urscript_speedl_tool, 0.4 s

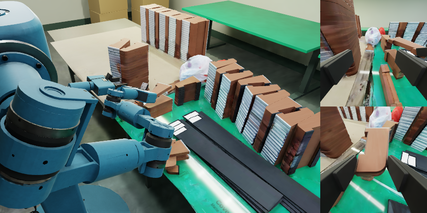R -52 636 991, 39 52 76, 89 -1 -46, 49. L -201 615 1079, 79 21 57, 59 -1 -81, 72. Camera 801, 0 58 82, 100 0 0

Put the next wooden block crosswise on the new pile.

speedl(in_tool([0.001, 0.012, -0.009, 0.02, -0.01, -0.01]), a=5) # right
rq_move(150) # right
speedl(in_tool([0.000, 0.000, 0.000, 0.00, 0.00, 0.00]), a=5) # left
rq_move(0) # left
